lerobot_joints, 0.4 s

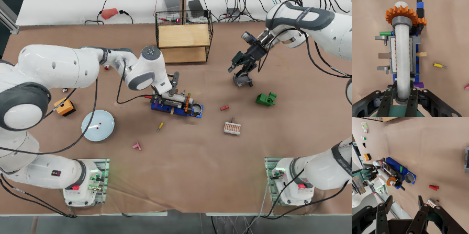R joints 18 15 -6 -116 47 105 -19, 462 -242 219, -38 61 -70, 0 -76 -65, 60. L joints -10 19 -35 -125 15 141 49, 396 129 125, 1 -1 -100, -97 24 -1, 28. Camera -57 34 1055, 33 2 -94, -1 -100 -2
{"right_j1.pos": 18.3, "right_j2.pos": 14.9, "right_j3.pos": -6.0, "right_j4.pos": -116.1, "right_j5.pos": 46.8, "right_j6.pos": 105.5, "right_j7.pos": -19.4, "right_grip.pos": 72, "left_j1.pos": -10.2, "left_j2.pos": 18.8, "left_j3.pos": -34.8, "left_j4.pos": -124.6, "left_j5.pos": 15.1, "left_j6.pos": 140.7, "left_j7.pos": 49.3, "left_grip.pos": 34}

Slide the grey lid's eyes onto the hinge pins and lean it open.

{"right_j1.pos": 18.3, "right_j2.pos": 14.9, "right_j3.pos": -6.0, "right_j4.pos": -116.2, "right_j5.pos": 46.8, "right_j6.pos": 105.5, "right_j7.pos": -19.4, "right_grip.pos": 72, "left_j1.pos": -10.3, "left_j2.pos": 20.0, "left_j3.pos": -34.4, "left_j4.pos": -124.2, "left_j5.pos": 15.6, "left_j6.pos": 141.2, "left_j7.pos": 48.8, "left_grip.pos": 0}
